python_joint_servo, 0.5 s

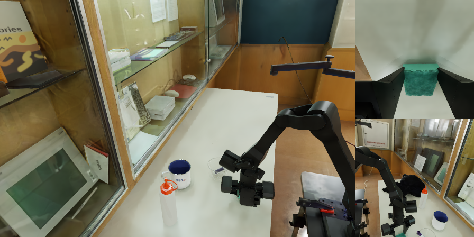R joints -22 124 58 -16 15 -117, 308 -173 18, 2 -28 -96, 100 7 0, 51. Camera 306 507 738, 32 -81 -49, -94 -33 -6
arm.servo_j([-0.381, 2.167, 1.004, -0.279, 0.261, -2.038])
arm.gripper.move(0.051)

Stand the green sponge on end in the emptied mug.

arm.servo_j([-0.381, 2.167, 1.001, -0.275, 0.261, -2.038])
arm.gripper.move(0.044)
